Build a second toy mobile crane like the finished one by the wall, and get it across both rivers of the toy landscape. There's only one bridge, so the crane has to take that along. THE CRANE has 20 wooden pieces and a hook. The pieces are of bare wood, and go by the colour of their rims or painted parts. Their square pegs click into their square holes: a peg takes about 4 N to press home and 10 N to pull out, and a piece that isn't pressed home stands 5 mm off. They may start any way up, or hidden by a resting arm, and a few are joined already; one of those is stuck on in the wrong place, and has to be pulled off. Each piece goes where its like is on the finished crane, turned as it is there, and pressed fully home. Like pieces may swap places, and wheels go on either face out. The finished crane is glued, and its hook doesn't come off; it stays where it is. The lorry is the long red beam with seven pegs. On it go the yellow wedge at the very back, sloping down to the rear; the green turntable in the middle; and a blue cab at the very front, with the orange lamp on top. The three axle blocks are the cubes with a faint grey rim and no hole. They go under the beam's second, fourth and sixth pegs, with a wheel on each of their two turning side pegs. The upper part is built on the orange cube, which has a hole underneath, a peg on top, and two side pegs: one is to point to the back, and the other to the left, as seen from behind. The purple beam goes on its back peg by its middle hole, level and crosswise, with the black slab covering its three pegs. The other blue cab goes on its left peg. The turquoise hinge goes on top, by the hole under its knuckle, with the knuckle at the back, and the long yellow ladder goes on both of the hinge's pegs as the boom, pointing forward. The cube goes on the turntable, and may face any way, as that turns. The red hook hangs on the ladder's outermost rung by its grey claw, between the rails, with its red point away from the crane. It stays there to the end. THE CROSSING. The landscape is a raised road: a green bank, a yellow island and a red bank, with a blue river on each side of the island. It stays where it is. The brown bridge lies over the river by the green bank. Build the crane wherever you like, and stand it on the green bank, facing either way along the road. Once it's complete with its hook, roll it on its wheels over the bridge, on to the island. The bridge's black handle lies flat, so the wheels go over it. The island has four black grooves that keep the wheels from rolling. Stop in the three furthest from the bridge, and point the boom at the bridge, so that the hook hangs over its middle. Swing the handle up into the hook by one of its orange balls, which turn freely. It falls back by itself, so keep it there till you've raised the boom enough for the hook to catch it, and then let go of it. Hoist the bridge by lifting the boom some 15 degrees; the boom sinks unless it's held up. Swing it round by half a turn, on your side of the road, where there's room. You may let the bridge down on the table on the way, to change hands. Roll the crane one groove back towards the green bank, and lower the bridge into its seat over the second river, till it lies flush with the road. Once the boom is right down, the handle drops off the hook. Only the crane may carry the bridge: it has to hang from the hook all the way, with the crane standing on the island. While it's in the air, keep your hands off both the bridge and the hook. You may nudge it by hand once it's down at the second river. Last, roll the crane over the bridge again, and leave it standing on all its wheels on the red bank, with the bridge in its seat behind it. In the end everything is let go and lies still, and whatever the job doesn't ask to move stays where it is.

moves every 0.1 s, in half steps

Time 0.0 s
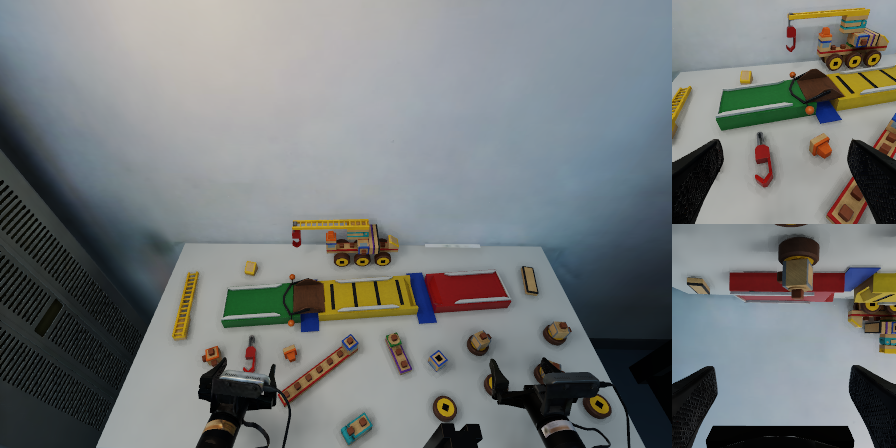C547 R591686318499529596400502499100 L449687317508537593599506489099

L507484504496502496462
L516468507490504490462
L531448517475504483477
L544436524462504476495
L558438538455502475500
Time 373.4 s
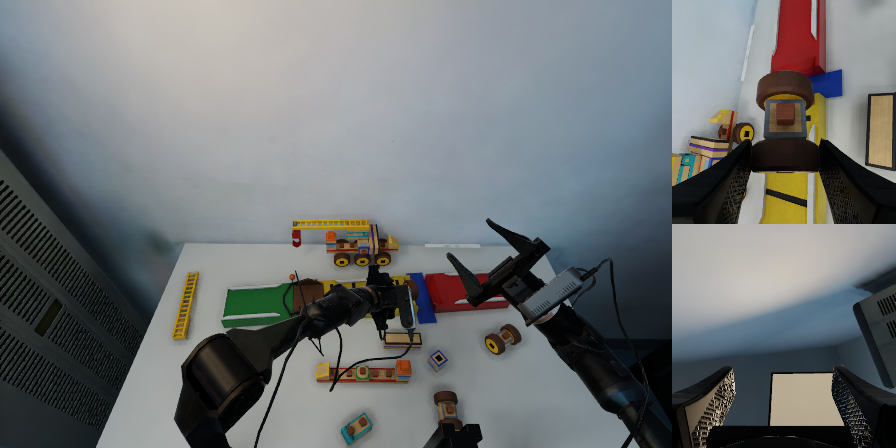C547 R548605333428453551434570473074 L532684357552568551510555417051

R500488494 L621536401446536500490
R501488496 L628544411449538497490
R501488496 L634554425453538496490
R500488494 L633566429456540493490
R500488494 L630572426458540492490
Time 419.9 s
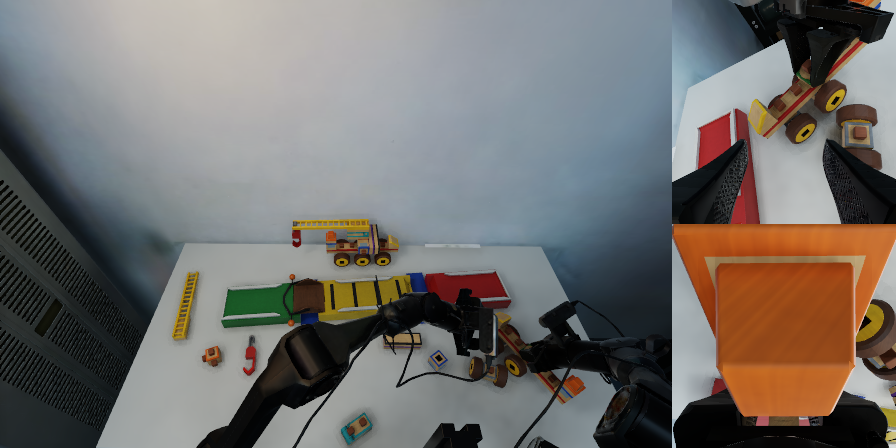C547 R609705331475586544412499453031 L582690339578561515484542411059

R500506500
R500504500
hold
hold
hold
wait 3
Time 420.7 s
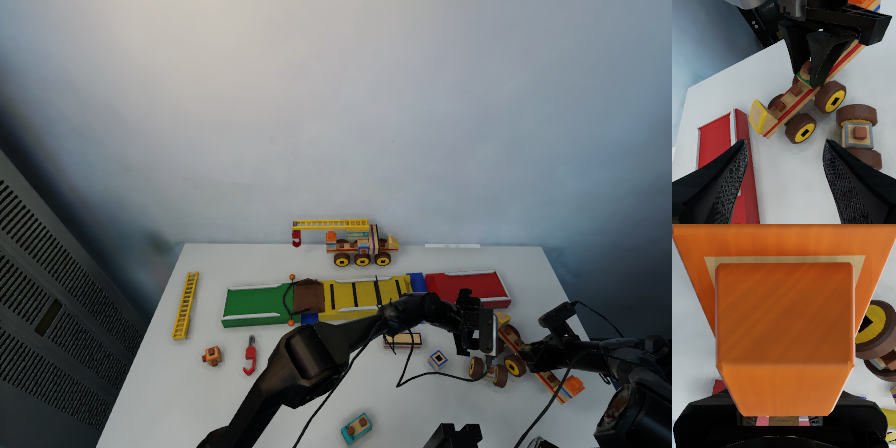C547 R609705332475586544411498454031 L582690339578561515484542411059

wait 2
R499508496497500500490
R497514492494498500490
R496512493
R496514490493498499490
R494518489490498499490
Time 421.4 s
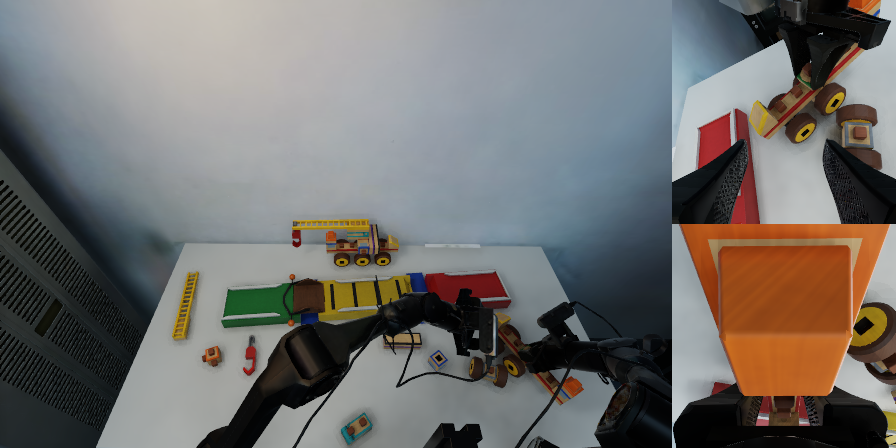C547 R609706332476587544411498454031 L582690339578561515484542411059

R494522486487496499490
R493524482486496497490
R493526479486494497490
R496524479487494499490
R496522479489494500490
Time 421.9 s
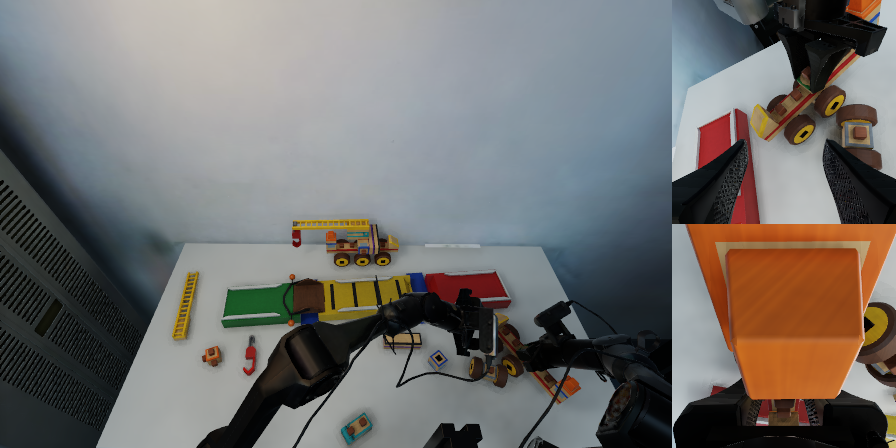C547 R608707332477588542411498454031 L582690339578561515484542411059

R496522479489496500490
R496522479489496500490
R496522479489496500490
R494522477489494500490
R494522477489494500490
R494522477489494500490
R493524476486494500490
R491526475483494500490
R490528473483496500490
R490530470480494500490
R489532469480494500490
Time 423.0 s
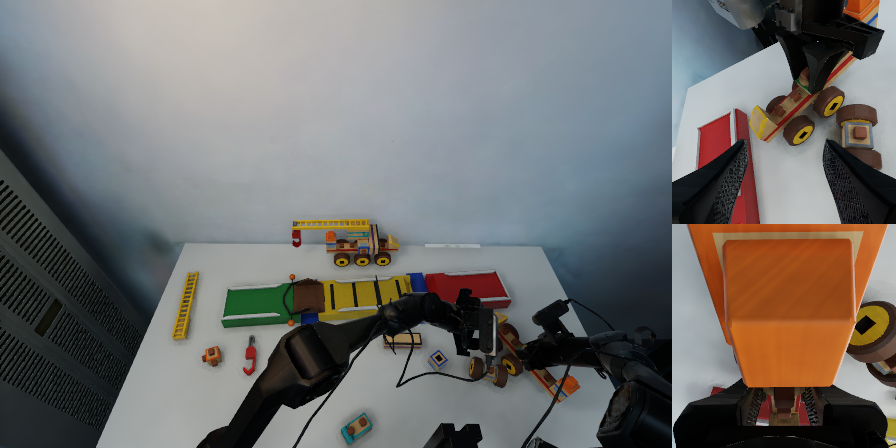C547 R608707333478589540411499454031 L582690339578561515484542411059

R487532468479494501490
R487530468482494501490
R489528466483494503490
R489528469486494503490
R489530469486494503490
R487530468484494504490
R489528466484494504490
R489528469486494503490
R487528468486494503490
R486532466483494503490
R486534463480494503490
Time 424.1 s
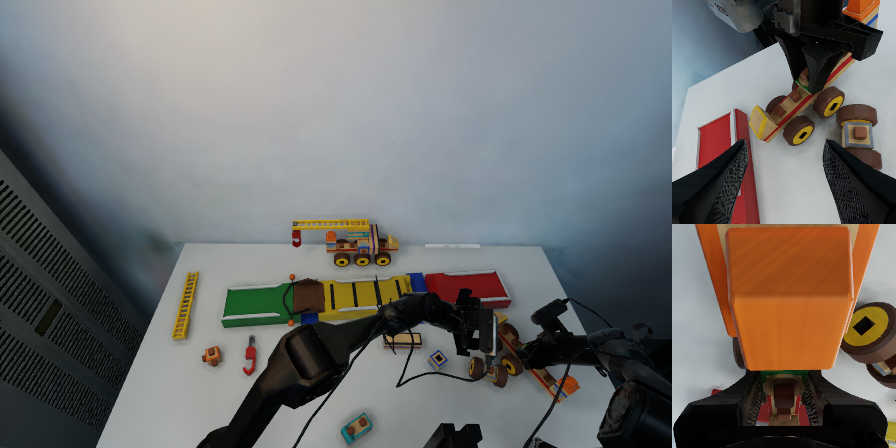C547 R608707333479590539411499454031 L582690339578561515484542411059

R484538462477494503490
R483540460475494503490
R483540458475494503490
R482542456475492503490
R483540455476492504490
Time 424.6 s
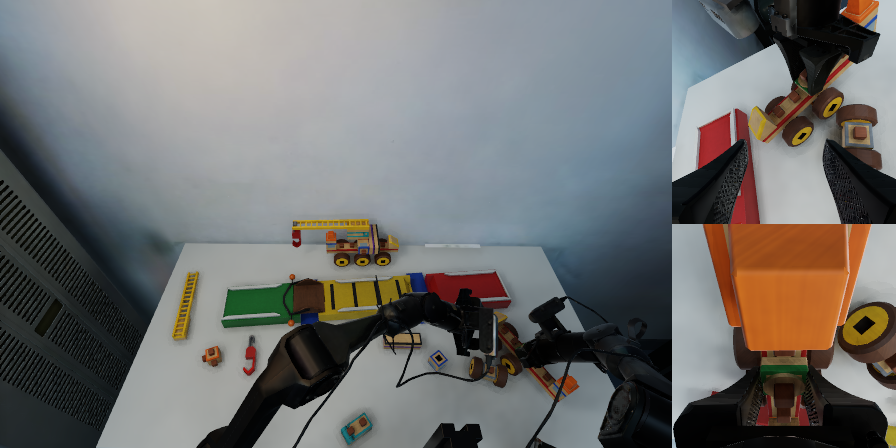C547 R608707333481591537411499454031 L582690339578561515484542411059

R484540456479494504490
R484538456479494504490
R484538456479492504490
R484540456479494504490
R484538456480492506490
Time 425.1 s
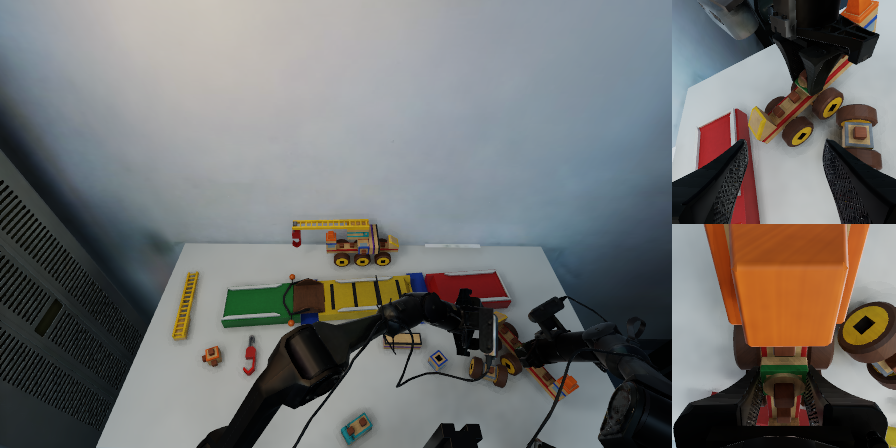C547 R608707333481591536411499454031 L582690339578561515484542411059

R484538456480492506490
R484540456480492506490
R486534463482494504490
R487528470484494504490
R493516482492498503490
R497504492497500503490
R497496494499500501490
R497490494
R497486494
R496484493
R497486494
R499488496
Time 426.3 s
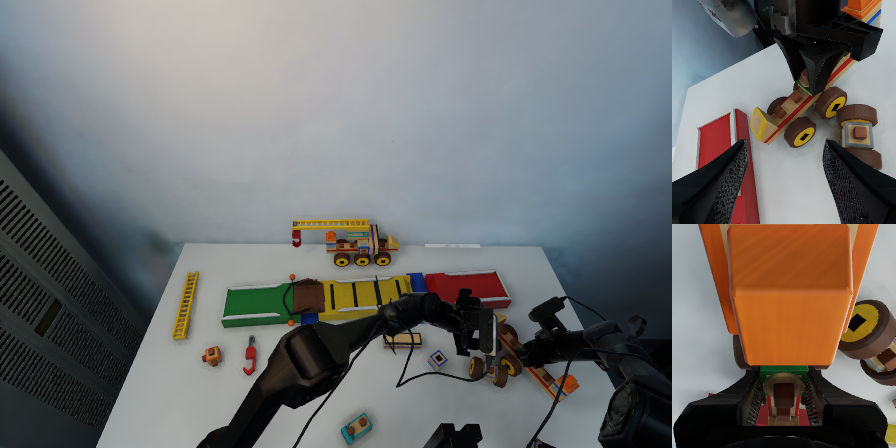C547 R607706332479592534411497455031 L582690339578561515484542411059

R501488499
R503490500
R503490500
R503490500
R503490500
R503490500
R504490501
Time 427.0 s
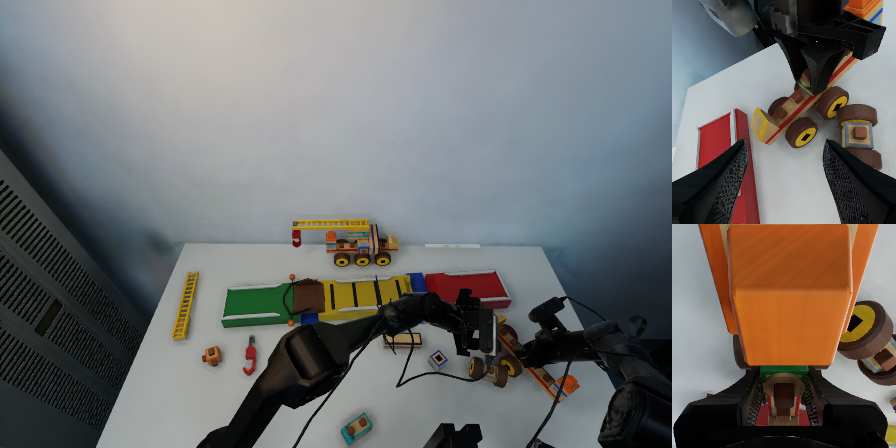C547 R607706332479592534411496454031 L582690339578561515484542411059

R503490503
R503492503
R503494503
R503496503
R503496503
R503496503
R503496503
R503496503
R503496503
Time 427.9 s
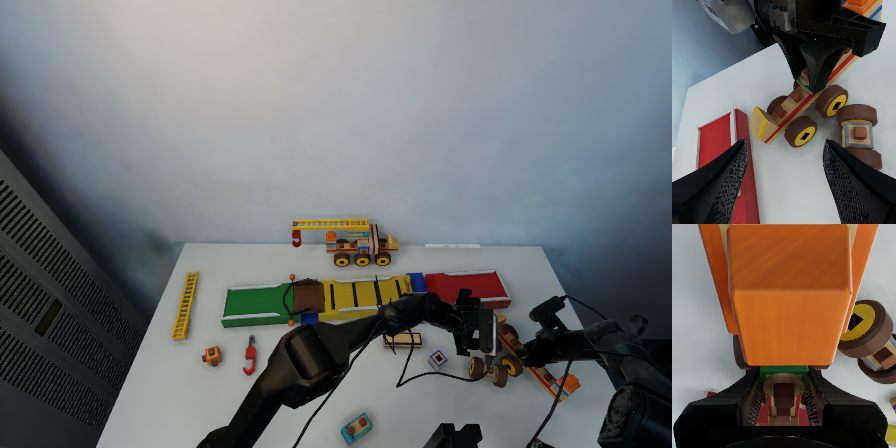C547 R607705332479592534411497454031 L582690339578561515484542411059

R501496501
hold
hold
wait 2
R500488500 L480502492496502504500
R500478500501502499490 L459504485493506510500
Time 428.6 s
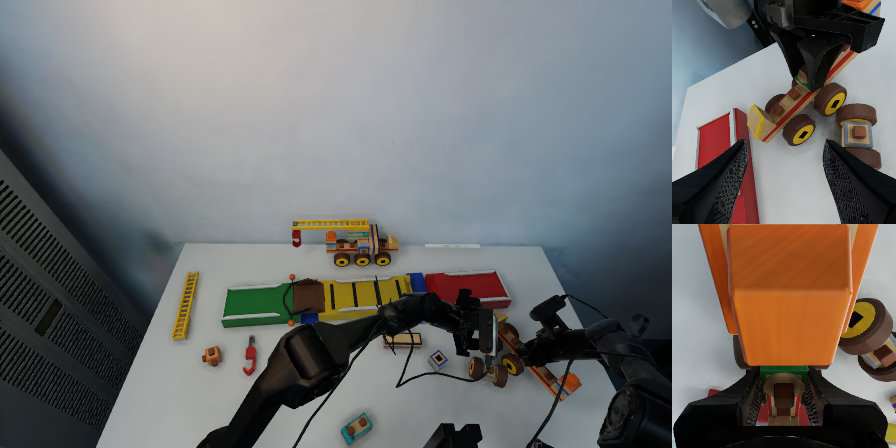C547 R607705332480592534411497454031 L582690339577562515484542411059

R497442497511508489490 L416512465487512521500
R493414493520514480490 L380514451482516533500
R489388486534522474490 L373514447480516534500
R487376479544528473490 L381514449480514531500
R489404477538534482490 L421510463484508521500
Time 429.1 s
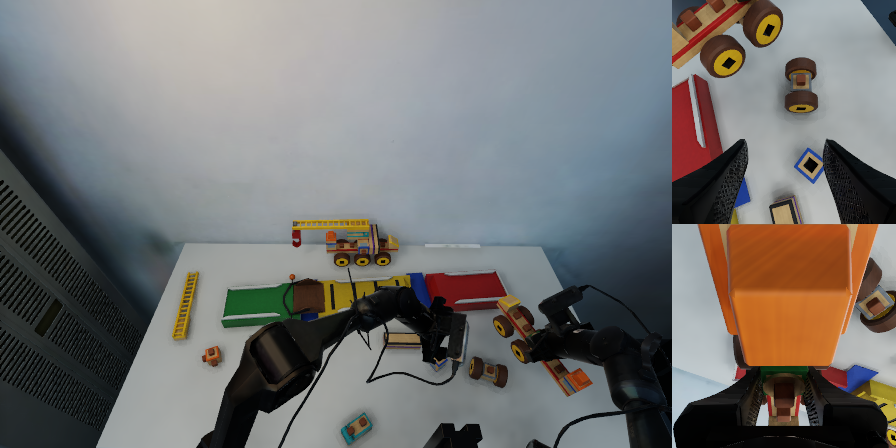C547 R605683330499584554408520467031 L561691331566576501469527409059

R491440480530536493490 L455508477490504513500
R499484490514536503490 L477504486496502507500
R503510500504536507490 L484504490
R506518508501534510490 L487502490
R504520513504534510490 L489502492
